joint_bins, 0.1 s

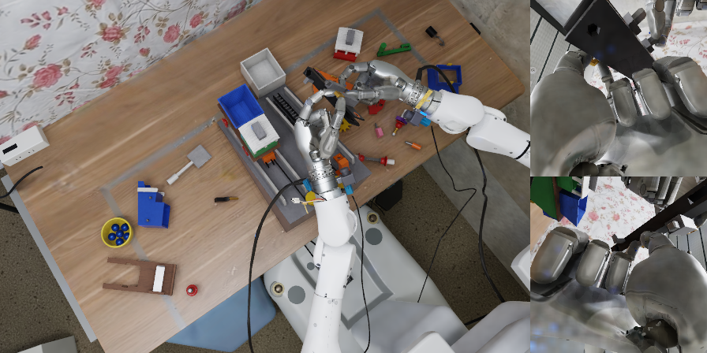R joints -70 -49 -5 -120 45 5 7, 506 -108 349, 10 99 11, -95 6 31, 7, tips -55 -153 232, -54 -167 232, -29 -143 139, -8 -143 134, 11 -149 126. L joints 57 21 39 -118 -35 -14 22, 486 -58 417, 16 -79 59, 94 -6 -34, 12, tips -59 156 217, -60 178 219, -33 153 124, -12 156 120, 8 161 112. Camera 275 271 1205, 20 -14 -97, -58 -81 0

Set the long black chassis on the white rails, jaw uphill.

128 129 127 129 128 129 128 0 128 128 128 128 128 128 128 128 128 128 128 128 128 128 128 128 128 128 128 128 128 128 0 128 128 128 128 128 128 128 128 128 128 128 128 128 128 128
